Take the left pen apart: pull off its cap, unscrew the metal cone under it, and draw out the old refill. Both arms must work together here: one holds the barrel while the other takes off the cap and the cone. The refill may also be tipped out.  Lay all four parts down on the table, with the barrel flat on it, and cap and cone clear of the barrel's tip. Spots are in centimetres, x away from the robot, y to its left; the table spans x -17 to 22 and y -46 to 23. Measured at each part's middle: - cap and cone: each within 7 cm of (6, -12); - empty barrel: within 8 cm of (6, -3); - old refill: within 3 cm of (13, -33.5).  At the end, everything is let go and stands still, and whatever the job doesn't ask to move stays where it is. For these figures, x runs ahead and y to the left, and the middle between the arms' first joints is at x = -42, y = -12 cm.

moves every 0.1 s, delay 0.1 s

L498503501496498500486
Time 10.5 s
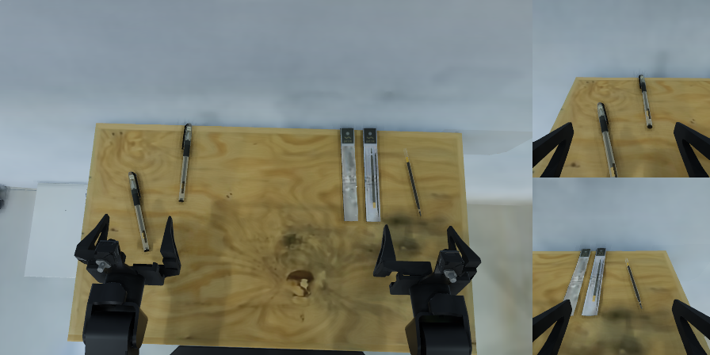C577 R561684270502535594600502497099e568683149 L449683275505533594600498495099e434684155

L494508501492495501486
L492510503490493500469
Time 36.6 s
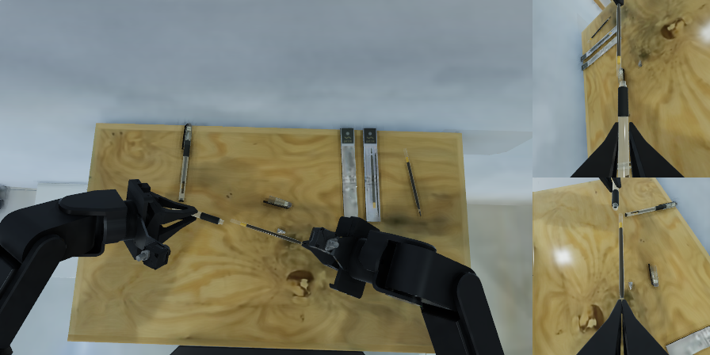C577 R516678262431567526536500593001e590669190 L472679276581557516476557421010e389641209

R532506502501518500500 L504505498494500502491
R530506506501519501500 L505507498492500502491
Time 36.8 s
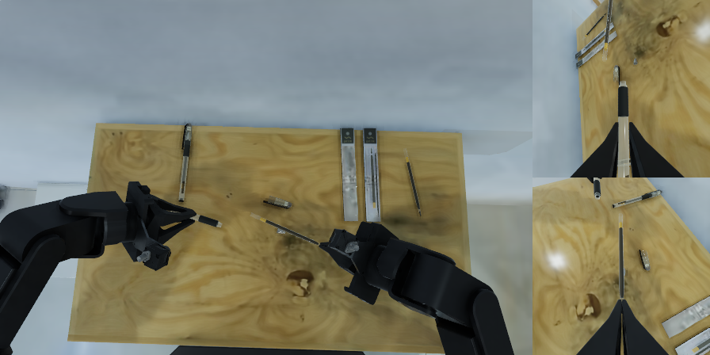C577 R523679263435568534546500589001e593670184 L472680274579559514474554419010e389641210

R529507505500519501500 L509507499491500502491
R528507506500519500500 L511508499490500502491
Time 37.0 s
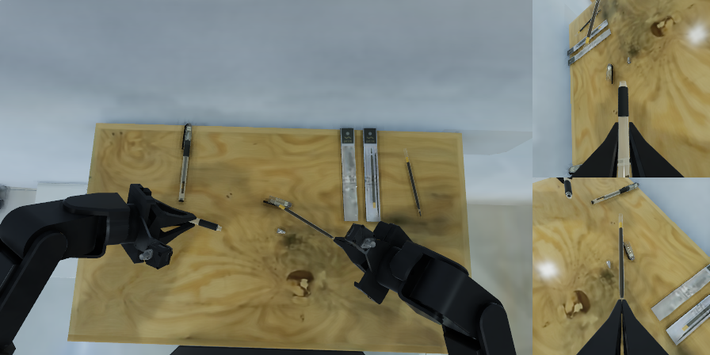C577 R529680265440568543558500581001e593671180 L472682273578562511473548416010e391641211

R525507507501519501500 L510510499489499503491
R522506507501518502500 L509510500489499503491
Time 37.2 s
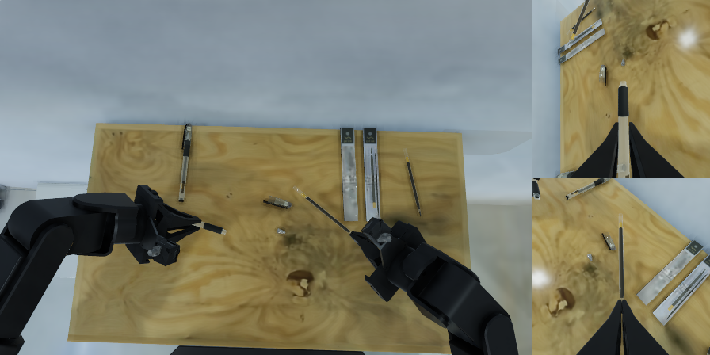C577 R535682268448568551569499572001e592673176 L473685272576565506472541413010e393642212

R522507507500518501500 L509509500490500502491
R524508508500519501500 L507509501490499502491
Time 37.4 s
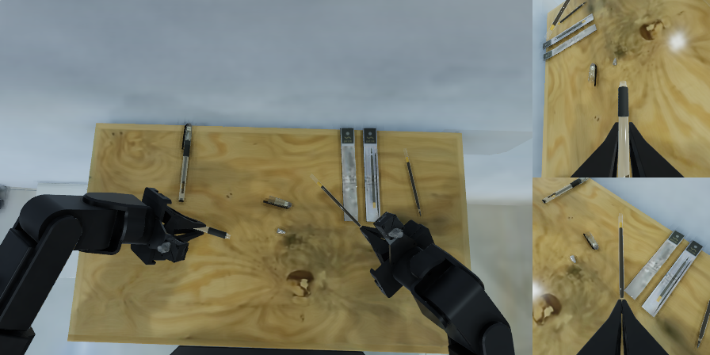C577 R540684270455568558578499562001e590675173 L475688271574567501471533410010e396643214

R523507508501519502500 L506510502490499503491e510492516
R523510506500519501500 L505511502489499503491e509489519
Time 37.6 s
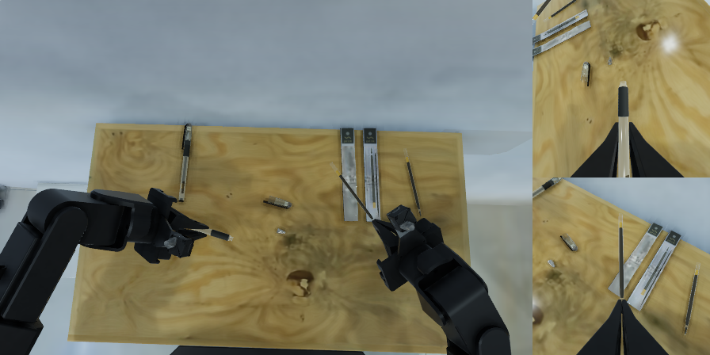C577 R545685273463567564586499551001e587676171 L476689270573568496471526408010e398643216

R523512506500519501500 L501513503490500505491
R523514507500519501500 L502514502489499504491
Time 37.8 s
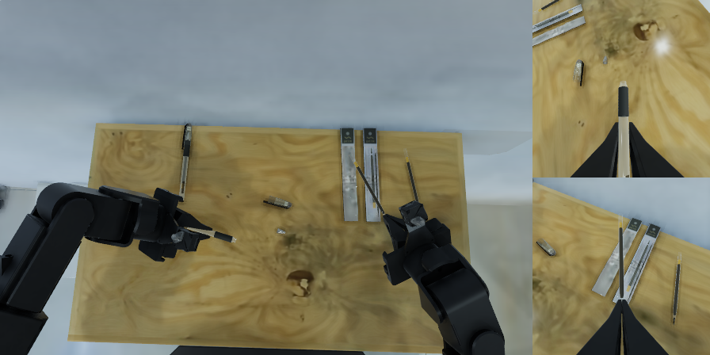C577 R550686275472567569592498538001e584678169 L476692270571570492471518406010e399642219

R523517506499519501500 L504515501489500504491
R521526505498518501500 L504515502490500503491e514486521
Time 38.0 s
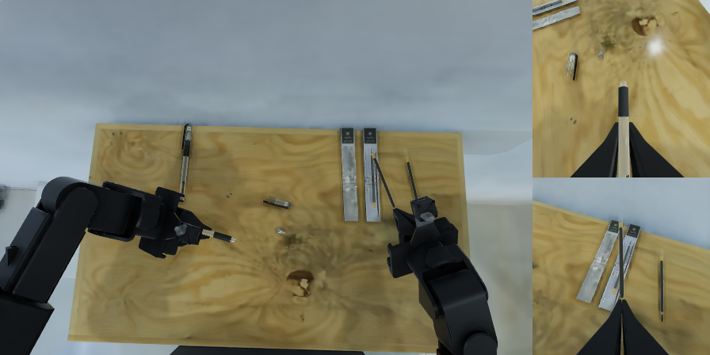C577 R554687278482565574597498526001e580679169 L476695269569571486470510405010e402641222

R519531503498518501500 L502514505491499503491e512482522
R511534498497511502500 L496515504495500504491
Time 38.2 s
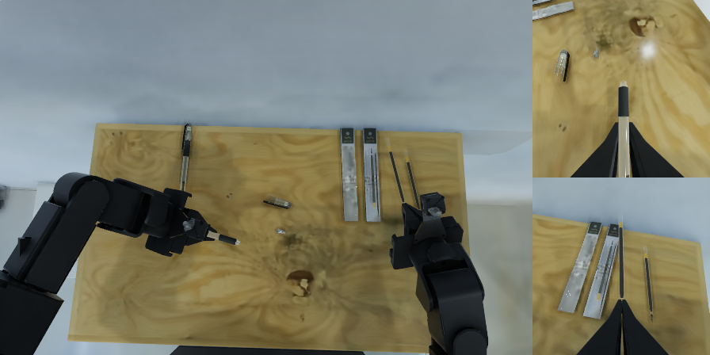C577 R559690280492564576599498513001e577681169 L478698269568571481470503405010e404640225

R505533494496505502500 L498515504
R505528493496502500500 L501511501
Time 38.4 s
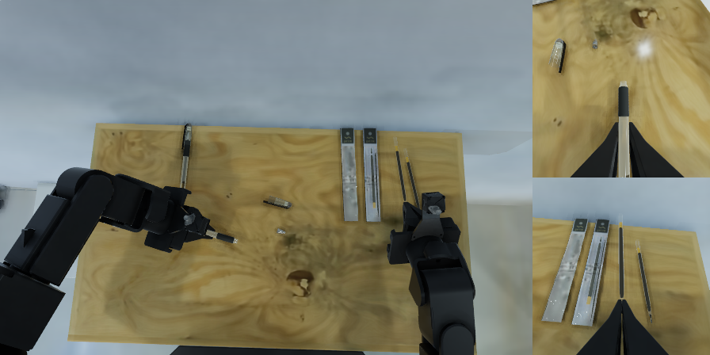C577 R560695281495564576600499507001e574682168 L476700269567572480470500404010e406637227

R504523494 L503507501e504492508
R503517494 L503504502e503490508
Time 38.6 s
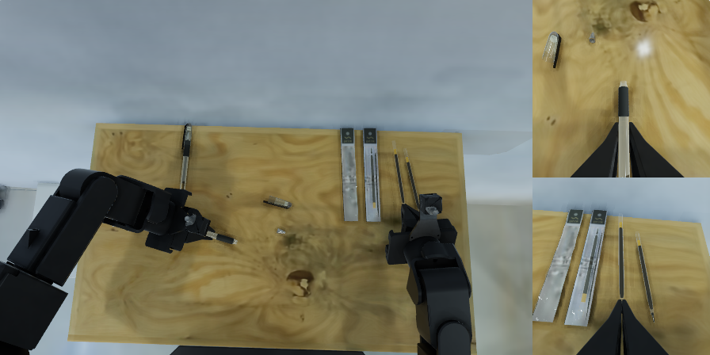C577 R560698281496565576600499506001e574682168 L477702269567572479470500404010e406637228

R502514493 L498502502
R502510493498501500515 L497501504500499501519
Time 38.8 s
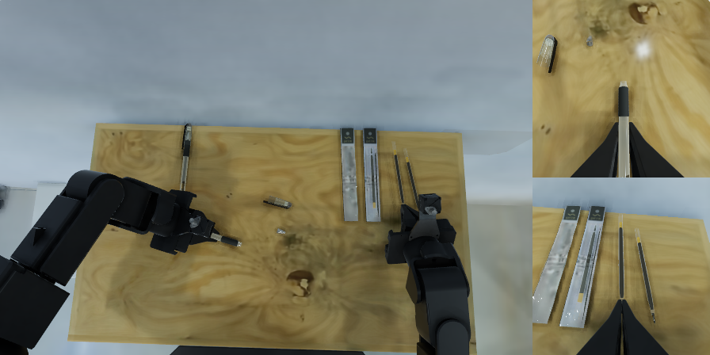C577 R560700281496565576600499506001e574682168 L478703269567571478470500405010e407636229

R502509493499500500515 L497501503500499501519
R501508493499500500512 L498500503500499501516
